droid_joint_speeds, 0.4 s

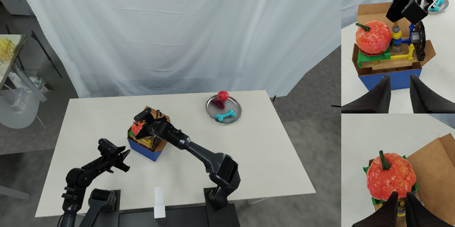R joints 29 96 -95 -14 58 22, 284 74 294, 50 38 -78, 61 -79 1, 8. L joints -14 34 -47 -28 59 31, 159 160 303, 65 -51 -56, -61 -79 0, 21. Camera -149 -11 1054, 56 -4 -83, -3 -100 3

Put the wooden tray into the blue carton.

[0.01, -0.02, 0.21, -0.04, -0.18, 0.07, 1.00, 0.00, 0.00, 0.00, 0.00, 0.00, 0.00, 0.78]
